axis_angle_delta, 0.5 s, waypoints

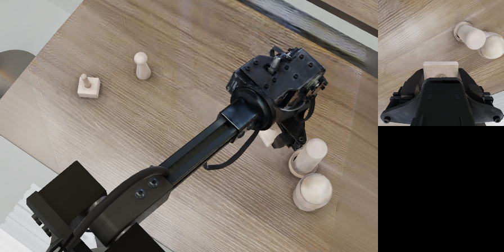R 302 -73 127, -1 0 -100, -50 -87 1, 44. Camera 59 -96 748, 28 17 -95, 53 -85 0

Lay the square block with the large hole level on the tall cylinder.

position: 0.8 -5.1 -0.2; rotation: 0.26 0.18 0.95 1.2; gripper: 0.0
